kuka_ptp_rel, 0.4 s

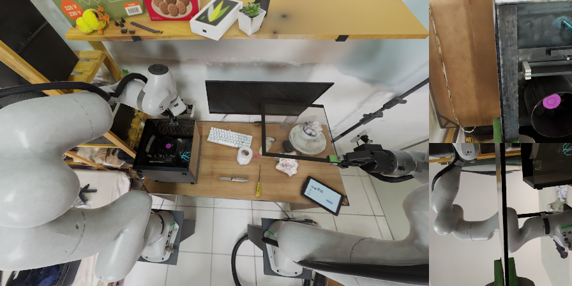R joints -12 -1 -43 -135 45 54 -57, 281 -379 433, 0 100 0, 0 0 -100, 5. L joints -95 -13 88 -130 22 127 66, 514 276 262, 1 9 -100, -100 -7 -2, 7. Camera 66 3 971, 43 7 -90, 8 -100 -4

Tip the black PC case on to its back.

R: GRIP(0.3)
L: PTP_REL {A1 0.81, A2 -0.30, A3 -0.59, A4 -0.41, A5 0.13, A6 0.56, A7 0.06}
L: GRIP(16.0)
